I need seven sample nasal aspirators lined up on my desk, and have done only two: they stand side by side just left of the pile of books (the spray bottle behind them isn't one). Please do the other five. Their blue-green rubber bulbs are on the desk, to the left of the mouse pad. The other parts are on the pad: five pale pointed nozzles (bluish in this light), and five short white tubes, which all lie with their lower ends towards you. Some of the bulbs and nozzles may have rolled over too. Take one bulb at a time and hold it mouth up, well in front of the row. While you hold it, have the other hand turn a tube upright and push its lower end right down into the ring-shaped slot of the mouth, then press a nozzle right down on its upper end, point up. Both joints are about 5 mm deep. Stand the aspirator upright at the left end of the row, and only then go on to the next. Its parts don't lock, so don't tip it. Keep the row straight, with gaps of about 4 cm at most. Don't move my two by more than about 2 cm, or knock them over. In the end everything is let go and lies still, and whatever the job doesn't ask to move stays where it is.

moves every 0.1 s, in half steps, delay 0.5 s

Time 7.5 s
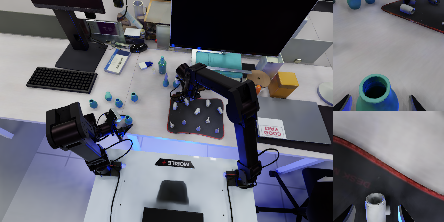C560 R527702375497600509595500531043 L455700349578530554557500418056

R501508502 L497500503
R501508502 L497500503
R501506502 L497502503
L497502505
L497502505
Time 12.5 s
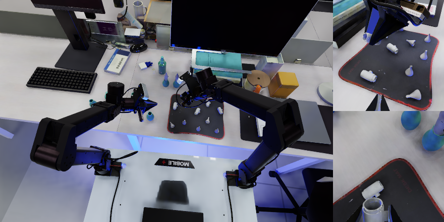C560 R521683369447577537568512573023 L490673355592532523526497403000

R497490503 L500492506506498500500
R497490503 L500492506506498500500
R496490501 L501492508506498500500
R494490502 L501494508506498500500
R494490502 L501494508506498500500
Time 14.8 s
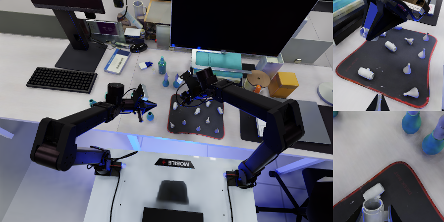C560 R520682370446575537567511573023 L490673354592532523525495403000

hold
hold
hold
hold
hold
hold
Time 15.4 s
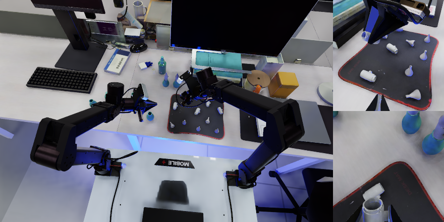C560 R520682370446575537567511573023 L490672355592531523525497403000

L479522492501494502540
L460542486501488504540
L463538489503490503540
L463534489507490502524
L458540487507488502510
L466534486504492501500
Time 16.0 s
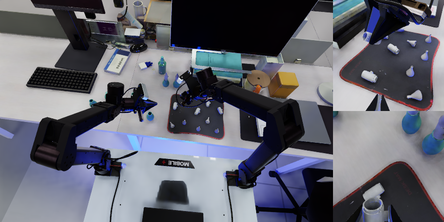C560 R520682370446575537567511573023 L489673355592531524527497404006

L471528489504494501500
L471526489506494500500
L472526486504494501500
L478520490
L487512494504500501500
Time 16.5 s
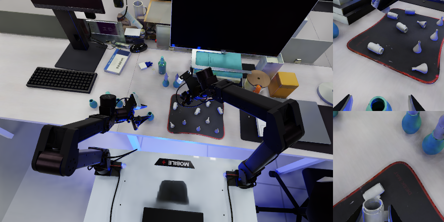C560 R520682370446575537567511573023 L479684352588534535538498407054

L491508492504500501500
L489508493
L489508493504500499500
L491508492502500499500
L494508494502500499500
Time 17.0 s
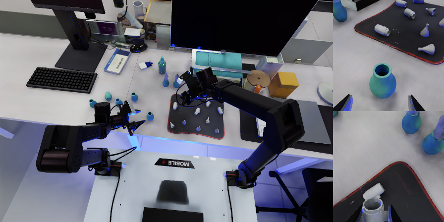C560 R520682370446575537567511573023 L472691349585534541544499410054

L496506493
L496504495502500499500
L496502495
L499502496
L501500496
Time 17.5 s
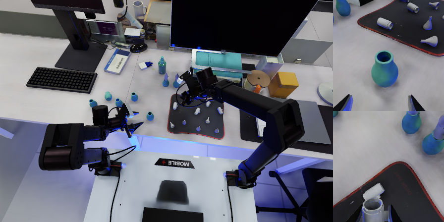C560 R520682370446575537567511573023 L470694348583535543546501411054

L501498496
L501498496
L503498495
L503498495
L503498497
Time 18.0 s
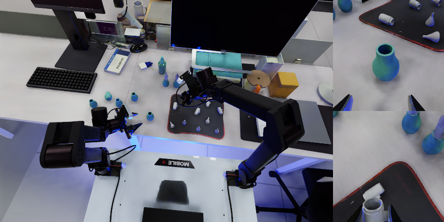C560 R520682370446575537567511573023 L468695348582535545547501412054

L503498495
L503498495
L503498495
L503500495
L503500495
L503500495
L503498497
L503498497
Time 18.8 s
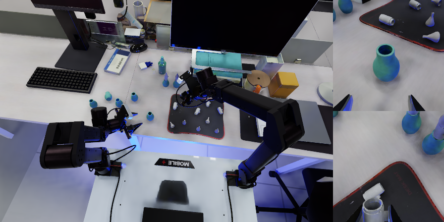C560 R520682370446575537567511573023 L468695348583534545547502412054

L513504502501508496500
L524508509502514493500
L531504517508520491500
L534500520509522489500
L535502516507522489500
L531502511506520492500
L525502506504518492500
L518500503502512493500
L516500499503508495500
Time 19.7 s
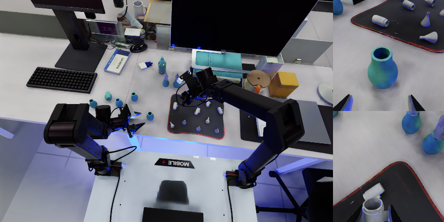C560 R520682370446575537567511573023 L473697350587532537539501408054

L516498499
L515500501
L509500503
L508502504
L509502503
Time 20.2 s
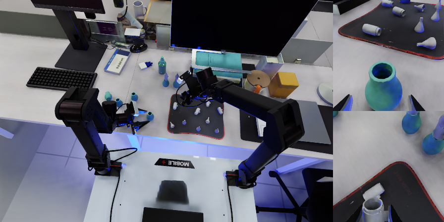C560 R520682370446575537567511573023 L479699353592526528528501404054

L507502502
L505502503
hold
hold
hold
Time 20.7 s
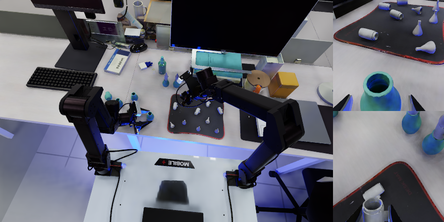C560 R520682370446575537567511573023 L482699353593525526526502404054

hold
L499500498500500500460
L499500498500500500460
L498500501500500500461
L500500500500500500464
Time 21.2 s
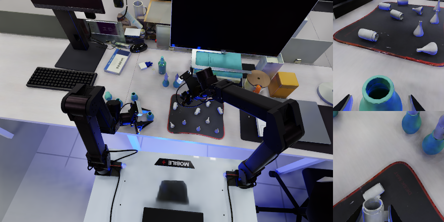C560 R520682370446575537567511573023 L483699354593525526527502404054

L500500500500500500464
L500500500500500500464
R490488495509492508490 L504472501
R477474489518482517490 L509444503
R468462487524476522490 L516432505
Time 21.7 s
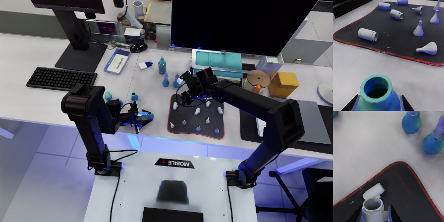C560 R520682370446575537567511573023 L482699354593525526527502404038

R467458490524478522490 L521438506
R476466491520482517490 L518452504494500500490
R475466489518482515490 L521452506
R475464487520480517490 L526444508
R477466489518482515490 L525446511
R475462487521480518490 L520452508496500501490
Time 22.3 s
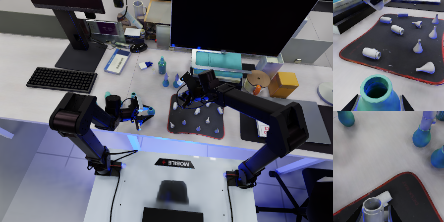C560 R517679368436566539559510580023 L485688355593524526526504404038

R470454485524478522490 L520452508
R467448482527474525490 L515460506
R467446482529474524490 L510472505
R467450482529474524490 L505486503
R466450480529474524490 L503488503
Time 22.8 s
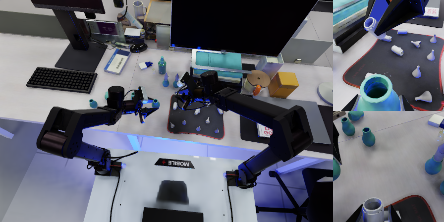C560 R512672366423552537546505588023 L491675357594524526526503403038

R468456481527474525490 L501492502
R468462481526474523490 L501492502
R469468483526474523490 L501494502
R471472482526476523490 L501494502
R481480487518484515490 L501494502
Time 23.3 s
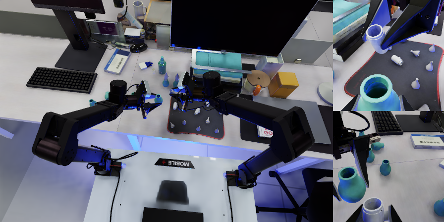C560 R505662362409530530529493595023 L494669358593525525526502403038

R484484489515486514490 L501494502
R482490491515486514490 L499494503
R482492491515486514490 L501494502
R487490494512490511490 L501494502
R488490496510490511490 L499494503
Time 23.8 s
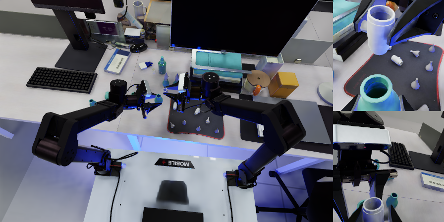C560 R497656359402509515513478597023 L494669358593525525526501403038

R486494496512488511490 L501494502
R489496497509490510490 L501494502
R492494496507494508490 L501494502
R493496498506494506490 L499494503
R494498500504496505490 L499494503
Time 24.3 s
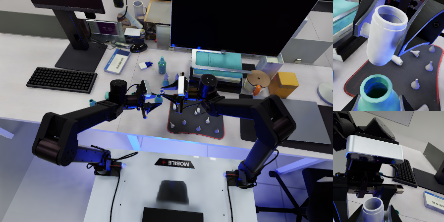C560 R494654358400498506506469595023 L494669358593525525526501403038

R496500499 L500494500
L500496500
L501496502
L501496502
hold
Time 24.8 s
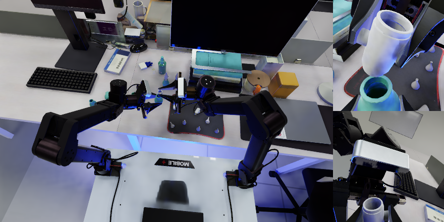C560 R492654357400492499502463593023 L494669358593525525526501403038

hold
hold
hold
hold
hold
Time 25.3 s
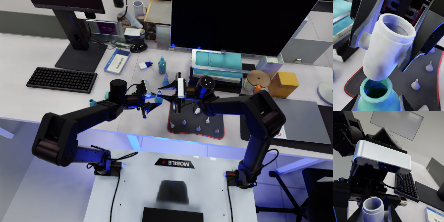C560 R491654357400491498501462593023 L494668358593525525526502403038

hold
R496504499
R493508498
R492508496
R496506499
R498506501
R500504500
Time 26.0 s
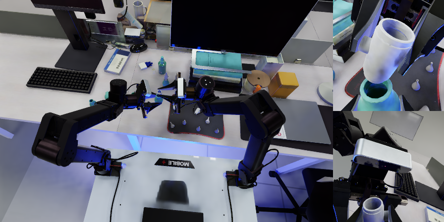C560 R491654357400491498502463593023 L494668358593525525526502403038

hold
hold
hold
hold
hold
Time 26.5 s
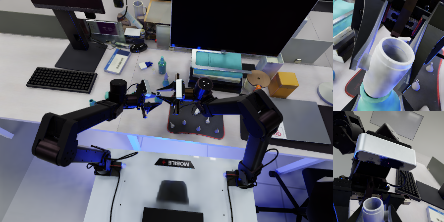C560 R490656356400491498502463593023 L494668358593525525526502403038

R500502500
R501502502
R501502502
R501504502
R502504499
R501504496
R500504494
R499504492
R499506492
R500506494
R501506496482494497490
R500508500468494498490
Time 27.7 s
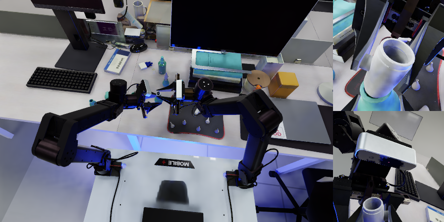C560 R490656356400491499502463593023 L494668358593525525526502403038

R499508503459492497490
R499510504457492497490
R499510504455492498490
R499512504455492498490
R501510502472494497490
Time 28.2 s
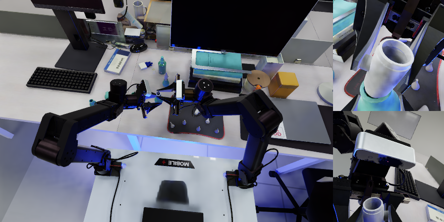C560 R490656356400490500503467594023 L494668358593525525526501403038

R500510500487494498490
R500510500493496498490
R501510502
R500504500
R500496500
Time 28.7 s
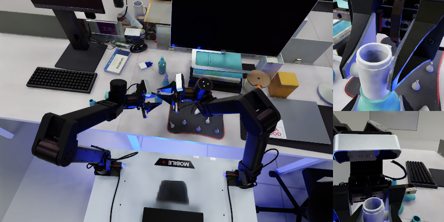C560 R490658358400491500501496600023 L494668358593525525526502403038

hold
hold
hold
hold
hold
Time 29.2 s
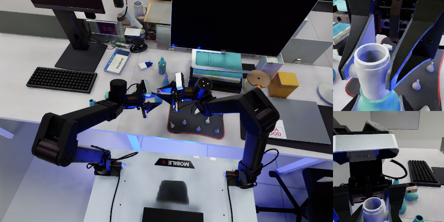C560 R490658358400491499499499600023 L494668358593525526526502403038

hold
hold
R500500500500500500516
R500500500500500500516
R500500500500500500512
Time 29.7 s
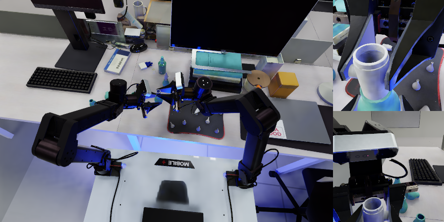C560 R490658358400492499499501600023 L494668358593525526526502403038

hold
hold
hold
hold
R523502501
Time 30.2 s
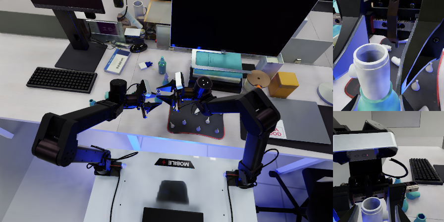C560 R490658358400492499499502600037 L494668358594525525525502403038

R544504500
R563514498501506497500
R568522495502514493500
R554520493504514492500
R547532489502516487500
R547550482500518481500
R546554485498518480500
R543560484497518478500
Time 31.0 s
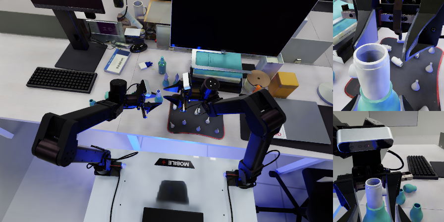C560 R499659358400493502502503600037 L494668358594525525525502403038

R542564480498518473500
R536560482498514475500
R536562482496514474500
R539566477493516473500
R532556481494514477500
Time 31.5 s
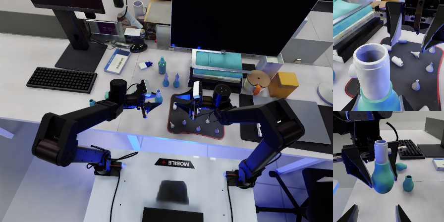C560 R511667354401505515515502599037 L494668358593525525526502403038

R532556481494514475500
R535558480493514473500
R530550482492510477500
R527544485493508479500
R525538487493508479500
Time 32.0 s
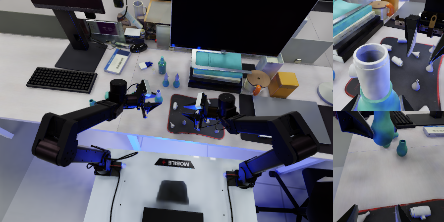C560 R520680348407525526527502596037 L494668358593525525526502403038

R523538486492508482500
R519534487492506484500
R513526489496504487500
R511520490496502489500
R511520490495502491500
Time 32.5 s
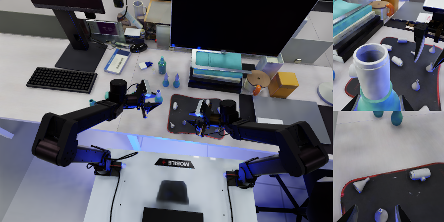C560 R527689344415542532536500593037 L494668358593525525526502403038

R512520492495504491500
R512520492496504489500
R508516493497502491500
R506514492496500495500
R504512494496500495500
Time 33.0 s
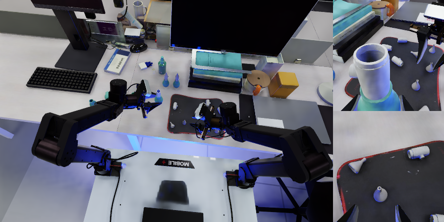C560 R531694342421551535540500591037 L494668358593525525526502403038

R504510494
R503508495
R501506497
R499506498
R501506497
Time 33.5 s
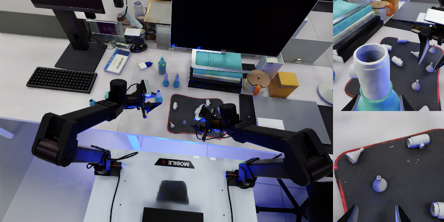C560 R533696341425556535543500590037 L494668358593525525526502403038

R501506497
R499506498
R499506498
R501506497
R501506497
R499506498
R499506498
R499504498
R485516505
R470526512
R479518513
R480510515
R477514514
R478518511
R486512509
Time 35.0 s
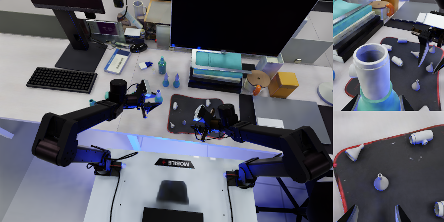C560 R531698341426558534542501591037 L494668358593525525526502403038

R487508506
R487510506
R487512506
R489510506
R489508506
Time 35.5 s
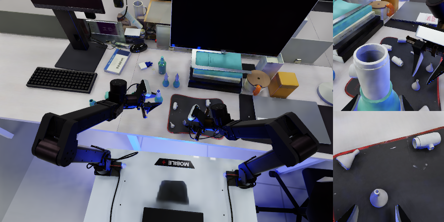C560 R527702344426558534542500591037 L494668358593525525526502403038

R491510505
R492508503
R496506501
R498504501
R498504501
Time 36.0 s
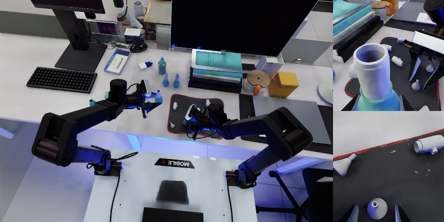C560 R524704345426558535542500591037 L494668358593525525526502403038

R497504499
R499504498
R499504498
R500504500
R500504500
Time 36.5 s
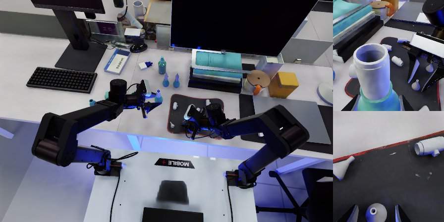C560 R523704346426557535543500591037 L494668358593525525526502403038

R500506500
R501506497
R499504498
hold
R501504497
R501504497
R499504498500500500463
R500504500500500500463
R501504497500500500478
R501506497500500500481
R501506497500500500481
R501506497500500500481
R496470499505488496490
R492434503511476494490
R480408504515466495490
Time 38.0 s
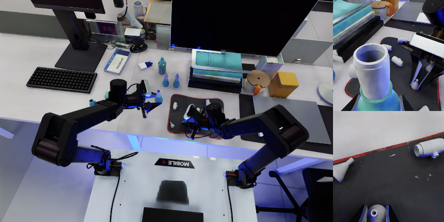C560 R522704346426557535543500590020 L494668358593525525526502403038

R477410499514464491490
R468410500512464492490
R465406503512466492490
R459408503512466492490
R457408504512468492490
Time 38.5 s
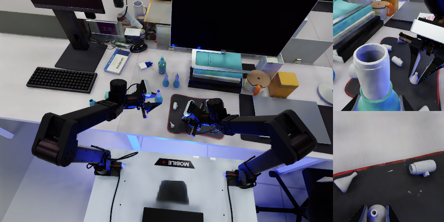C560 R521694349423555533535493593020 L494668358593525525526502403038

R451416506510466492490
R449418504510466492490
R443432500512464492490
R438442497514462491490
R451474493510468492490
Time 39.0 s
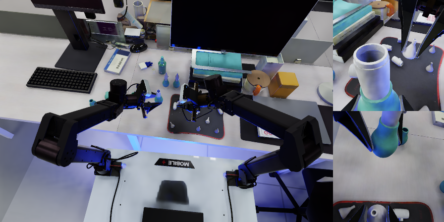C560 R512668354419555521511479597020 L494668358593525525526502403038

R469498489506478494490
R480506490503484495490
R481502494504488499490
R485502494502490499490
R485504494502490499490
